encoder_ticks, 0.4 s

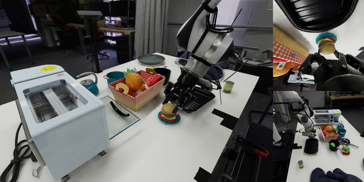R joints -18 12 6 -141 62 141 -137, 474 -6 61, 19 54 -82, -94 34 0, 63. Camera 246 448 435, 59 -63 -51, -74 -68 -1
1846,2185,2113,440,2753,3652,493,63

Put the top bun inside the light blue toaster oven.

1851,2168,2115,438,2741,3645,516,22
